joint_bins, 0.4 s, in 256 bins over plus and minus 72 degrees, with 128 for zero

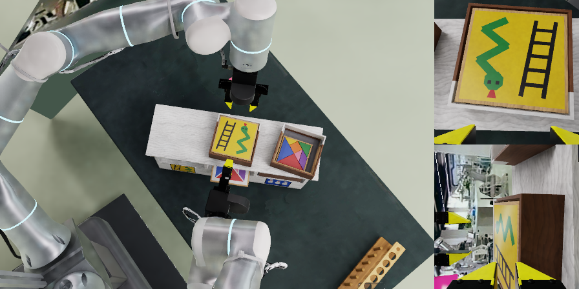R joints 38 -29 -24 112 127 77 -74, 581 -65 221, 74 62 -28, -21 -18 -96, 12. L joints -9 -62 -20 42 44 -11 107, 716 55 253, -20 -21 -96, -71 70 0, 50. Camera 362 -313 1533, 17 23 -96, 81 -59 0

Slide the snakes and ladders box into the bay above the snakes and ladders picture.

128 130 128 130 128 128 127 32 128 128 128 128 128 128 128 150
